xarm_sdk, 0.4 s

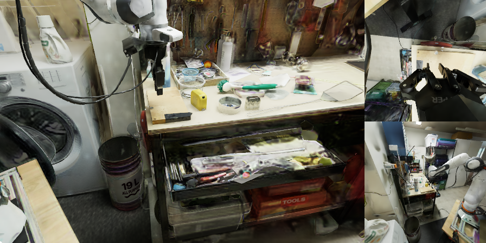R 560 17 97, -2 -3 -100, 45 89 -3, 36. Camera 154 -569 416, 56 63 -54, 75 -66 -1
arm.set_servo_cartesian([559.7, 16.6, 96.9, -178.1, -0.2, 153.5])
arm.set_gripper_position(343)

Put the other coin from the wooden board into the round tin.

arm.set_servo_cartesian([545.0, 40.1, 67.3, -180.0, 0.1, 152.9])
arm.set_gripper_position(344)
